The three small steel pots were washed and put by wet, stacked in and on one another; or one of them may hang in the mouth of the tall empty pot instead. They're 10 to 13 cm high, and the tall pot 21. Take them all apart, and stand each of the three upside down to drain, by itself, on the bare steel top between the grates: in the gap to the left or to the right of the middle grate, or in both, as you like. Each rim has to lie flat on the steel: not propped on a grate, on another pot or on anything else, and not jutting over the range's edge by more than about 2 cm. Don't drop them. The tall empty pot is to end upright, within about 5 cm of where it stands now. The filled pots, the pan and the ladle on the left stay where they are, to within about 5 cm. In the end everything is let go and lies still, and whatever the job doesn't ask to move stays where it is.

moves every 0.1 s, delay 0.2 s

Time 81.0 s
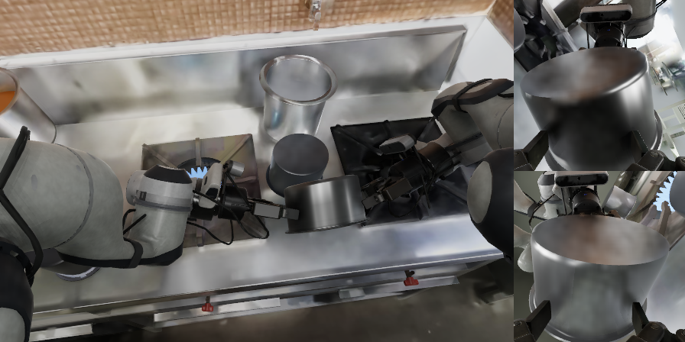C559 R555671329414529458498580559088e581570280 L522670323595529490518421442088e432558256

R468507484527487500500 L527500495524514512500
R467509481526488500500 L527500495525513512500
R466512479526489501500 L528500496526511512500
R466515478527490501500 L527502495526510511500
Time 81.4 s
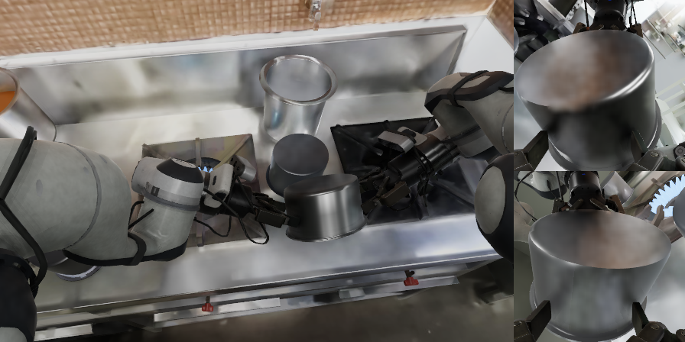C559 R555674331419542460496564577088e580566276 L522674324590542489521436426088e434557255

R465517476527490502500 L526504493526509511500
R465519475527491502500 L526506492526508509500
R464520476527492503500 L527507493527507508500
R463521478526493505500 L528508494526505505500
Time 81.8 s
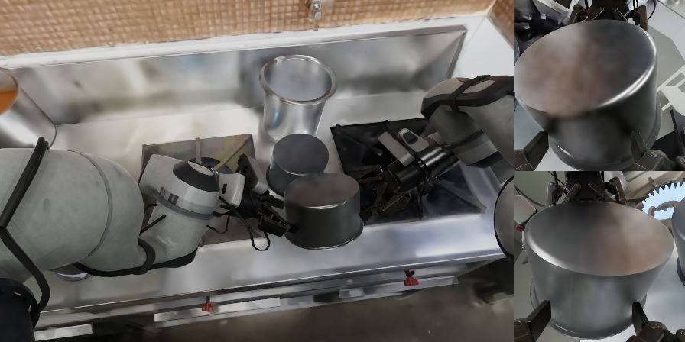C559 R555680330422555470494541591088e579561270 L521680324582556496523460411088e437556252

R462519480524494507500 L529508495524504503500
R462517480520494507500 L530505496520504501500
R462513481515495507500 L530502497515504500500
R464510483511495506500 L530500498511504499500
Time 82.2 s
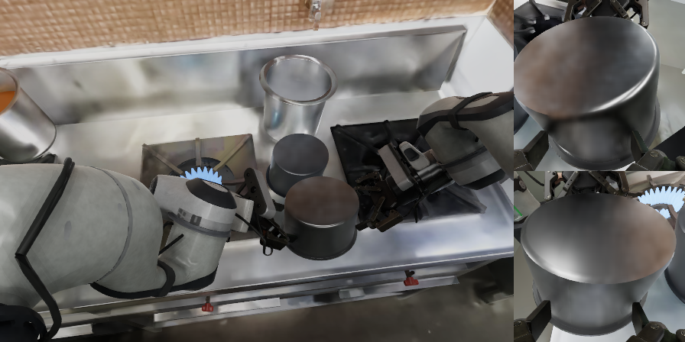C559 R555688329423561482491518598088e579558266 L521687323577563509524485404088e439555250

R463506484508495506500 L532500500508503498500
R464505485507495506500 L532501500506503497500
R464505485506495506500 L532502501505503497500
R464506485506495506500 L532503501505503497500
